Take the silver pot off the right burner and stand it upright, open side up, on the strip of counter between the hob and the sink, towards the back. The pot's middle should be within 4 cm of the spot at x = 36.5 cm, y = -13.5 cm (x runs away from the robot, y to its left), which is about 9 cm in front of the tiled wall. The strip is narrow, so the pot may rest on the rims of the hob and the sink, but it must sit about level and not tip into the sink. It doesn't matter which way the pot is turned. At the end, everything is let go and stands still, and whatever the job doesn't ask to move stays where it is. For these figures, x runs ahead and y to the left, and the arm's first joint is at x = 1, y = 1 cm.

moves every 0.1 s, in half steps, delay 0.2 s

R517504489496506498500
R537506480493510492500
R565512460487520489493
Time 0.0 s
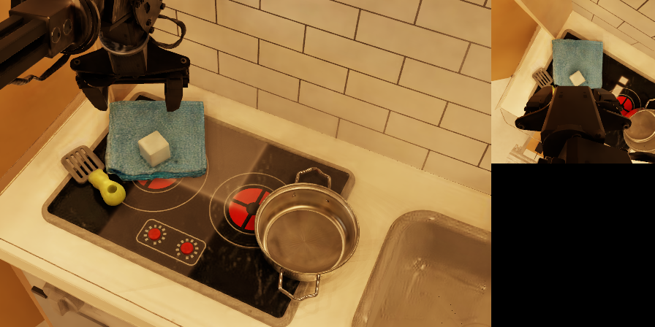C553 R475611351494597523400496494056

R587516444481526487493
R594522438479530485492
R596526438479530485495
R584536442479528487494
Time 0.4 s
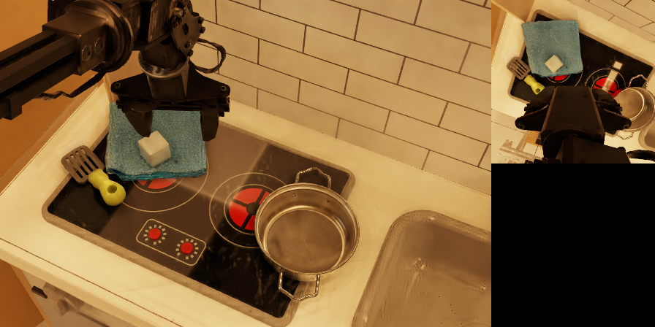C553 R487614343503599514400502507049

R577542447481528489500
R550546465484518493500
R529540484490512495500
R512522497496504496500
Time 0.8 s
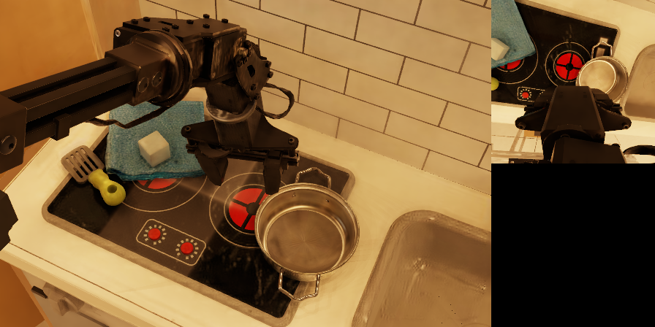C553 R502619332513599501404512525043

R506510498
R506504500
R506502500
R506502502
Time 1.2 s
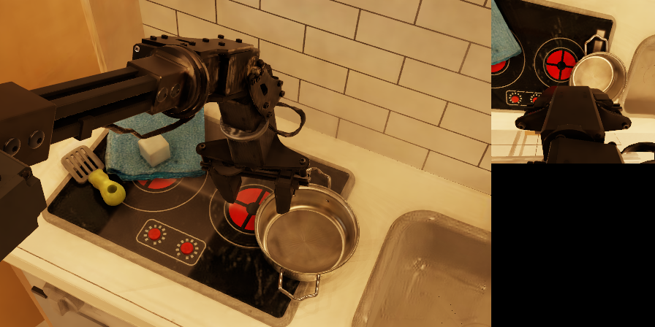C553 R504623331514599497405514528042

R506502502
R504502502
hold
hold
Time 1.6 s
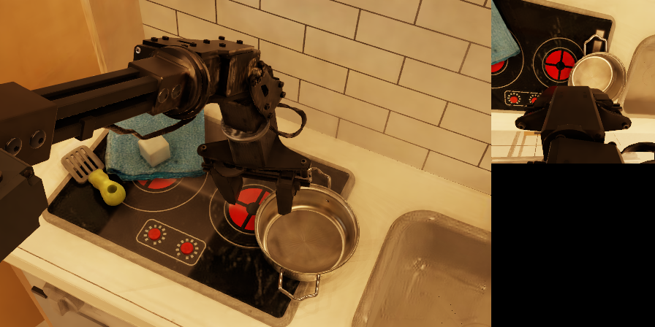C553 R504623331514599497405515528042

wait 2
R500508500
R500516498
R500530496
R498538494
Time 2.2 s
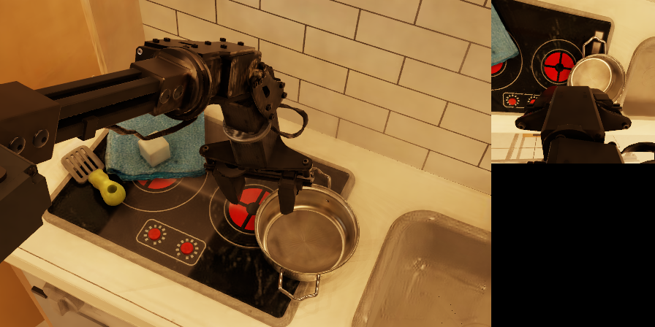C553 R504624331515599498405515528042

R497542492
R498540494
R498532494
R498524496
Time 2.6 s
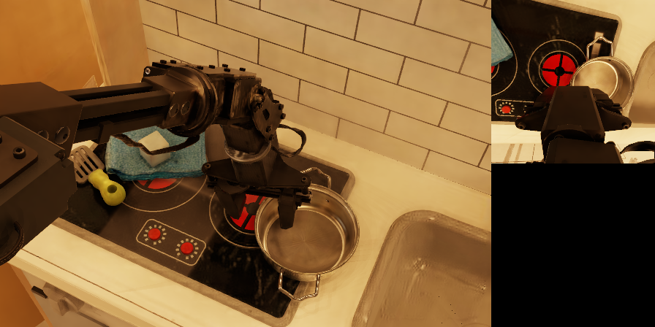C553 R505631331515599498405515528042

R498512496498502500460
R498506496498502500460
R498502498498500500471
R498502498498500500491
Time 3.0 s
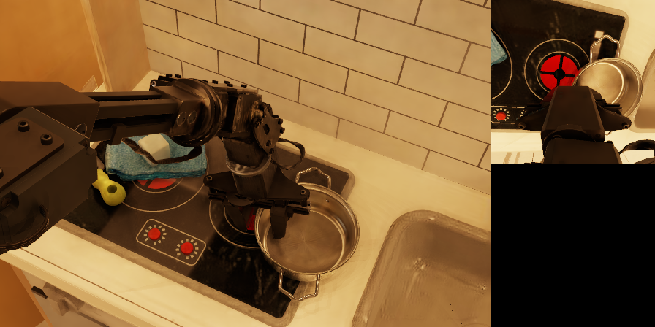C553 R505634331515599497405516528018

R496502498500500500494
R498502498500500500494
R498502498500500500494
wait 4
R502482500
R504462502
R525446510
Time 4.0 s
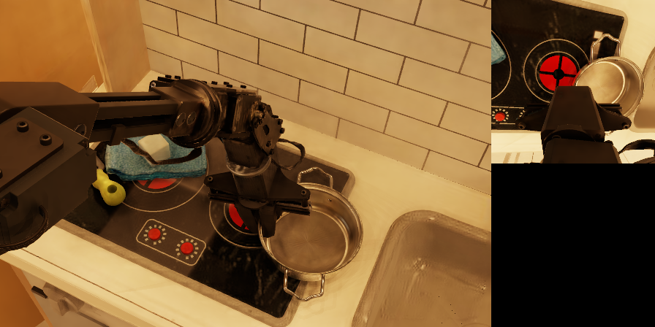C553 R505634331516599497405516528006

R548436523
R570454535506500498494
R576484535
R554510525
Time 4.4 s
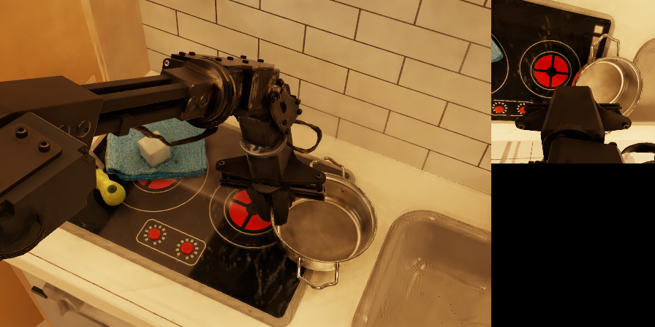C553 R509628332515599494405516527006

R529524510
R514510507
R513494509506500496494
R511490509506500496494
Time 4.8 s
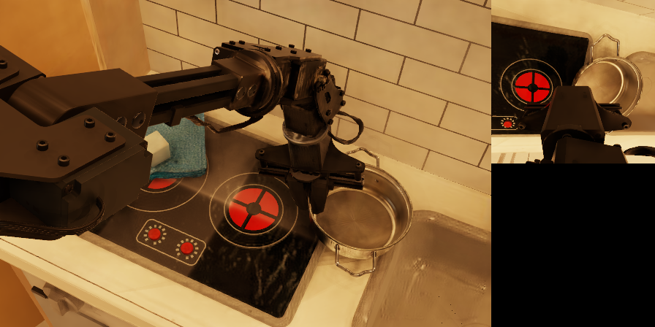C553 R517630334514599493405515528006

R511488509
R509490507
R509488507
R508490505
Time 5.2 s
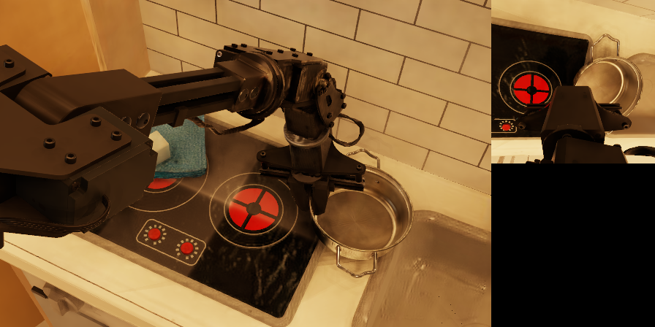C553 R517631335514599494405515528006

R506494504
R502498502
hold
hold
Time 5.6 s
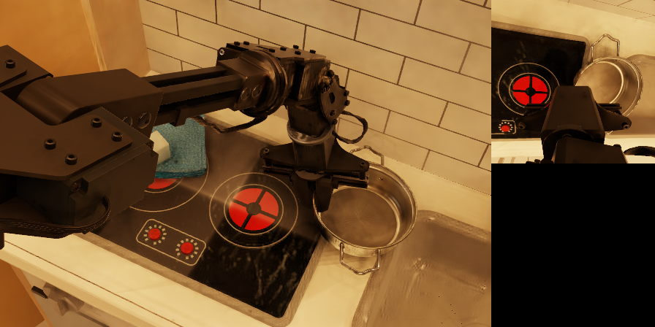C553 R518630335515599495406516529006

R500506500
R500510500
R500512500
R498514498
R498518496
R498518496
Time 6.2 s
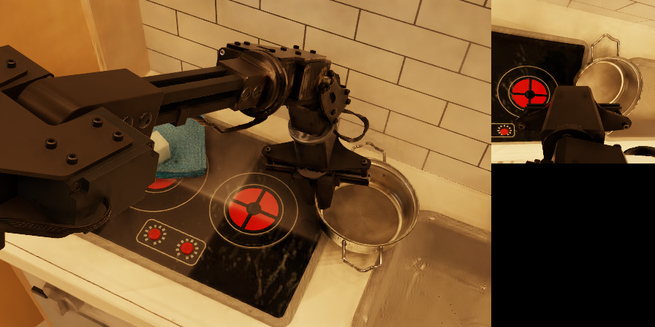C553 R519630336516599497406516529006

R496518496
R496520494
R496514494
R494510494
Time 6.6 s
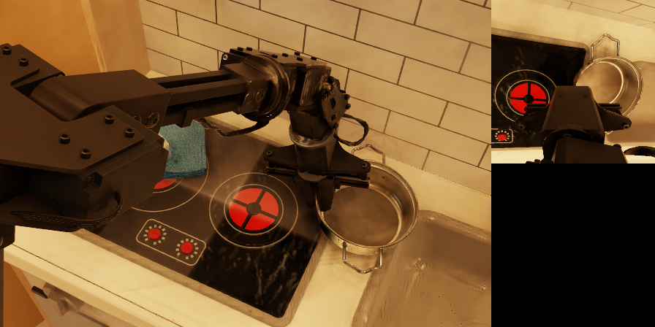C553 R519632337516599498406516528006

R494508494
R493508492
R495508492
R495508492
R496506494
R500500500500500500494
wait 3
R500502498500500500522
R500500500500500500522
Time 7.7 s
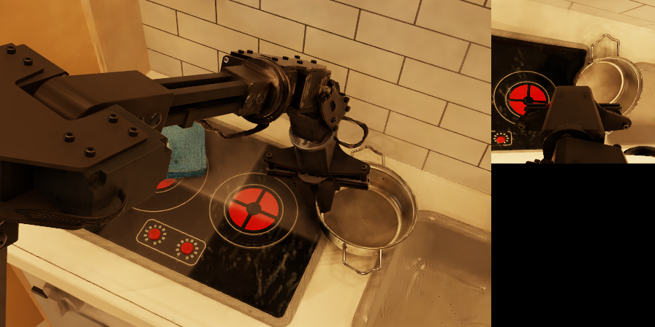C553 R519633337516599498405516528006

R500500500500500500517
hold
hold
hold
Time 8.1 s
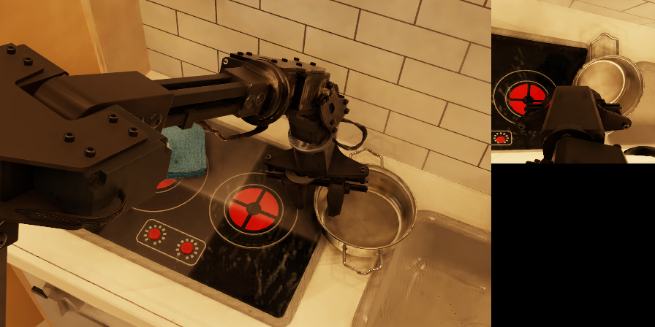C553 R519634337516599498405516528027

hold
R498482500
R496464500
R488442499500500500505
R482426501502500498505
R464430500504498498505
R448444497
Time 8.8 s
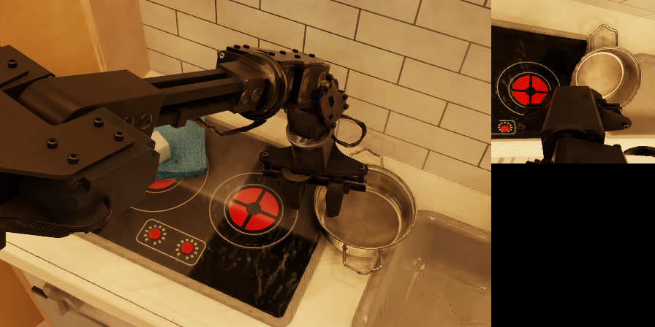C553 R517629334515599494406516529030

R446466498
R454482495
R472492498
R486494499
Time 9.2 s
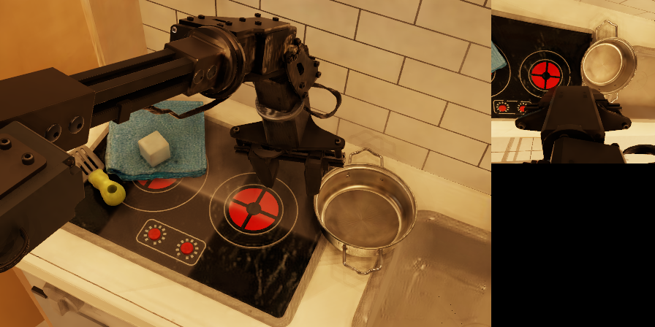C553 R511620334516599496406517528034

R492494501
R492496501
R492496501
R492496501
R494496500
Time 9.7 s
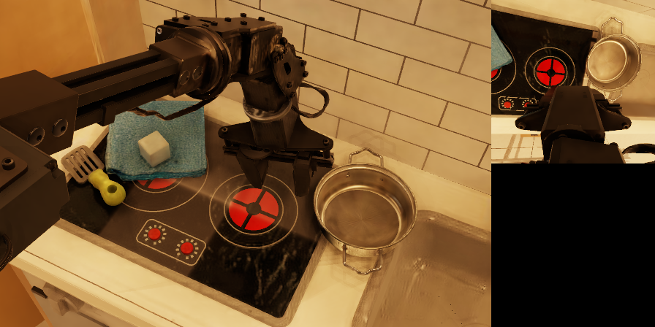C553 R509620334516599496405517528034

R496498502
R500500500
hold
hold
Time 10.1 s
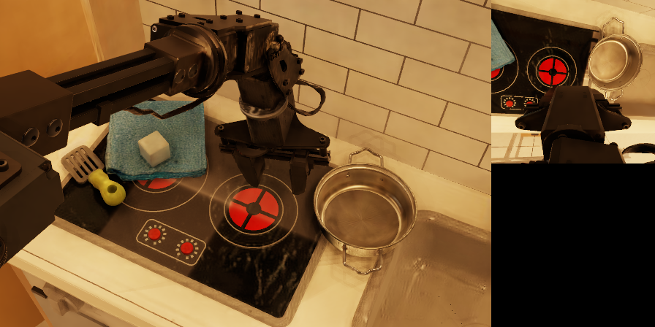C553 R508619334516599497405516528034

hold
hold
hold
hold
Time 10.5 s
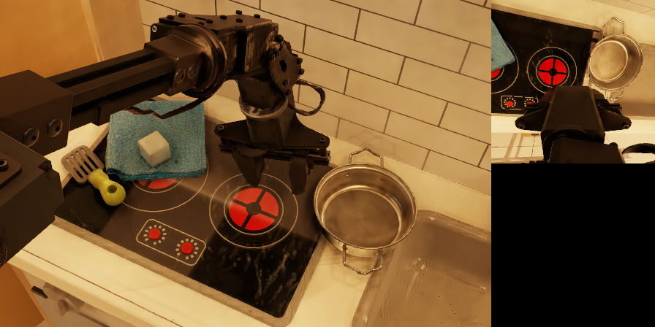C553 R508619334516599497405516528034

hold
hold
hold
hold
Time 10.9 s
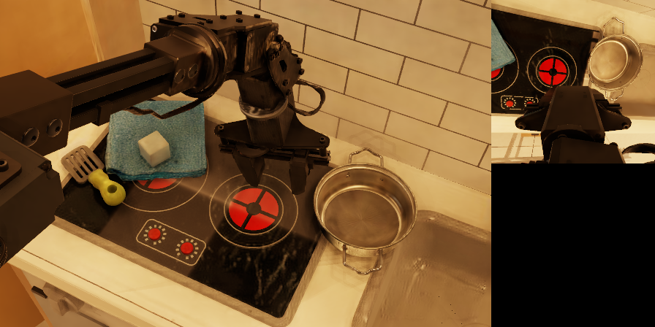C553 R508619334516599497405516528034

hold
hold
hold
hold
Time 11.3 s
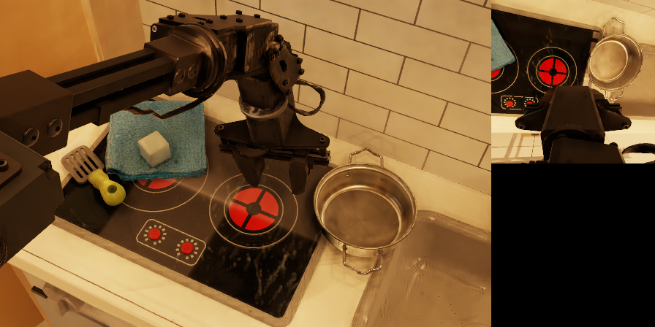C553 R508619334516599497405516528034

done
